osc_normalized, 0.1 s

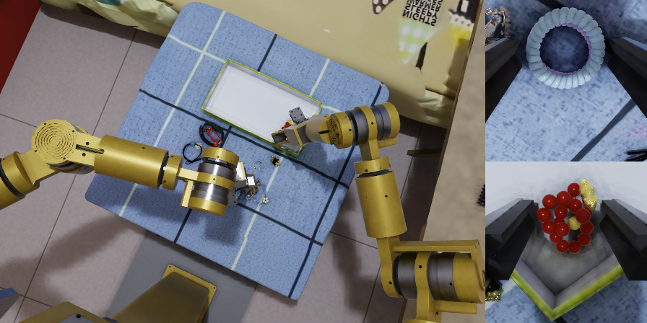R 567 -89 22, 15 20 -97, 76 -65 -1, 49. L 355 -14 16, -6 -4 -100, -60 80 0, 63. Camera 299 -74 1057, 13 6 -99, 42 -91 0

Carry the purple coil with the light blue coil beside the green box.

[0.000, 0.000, 0.000, 0.000, 0.000, 0.000, -0.08, -0.003, -0.001, -0.004, 0.000, 0.000, 0.000, 0.20]
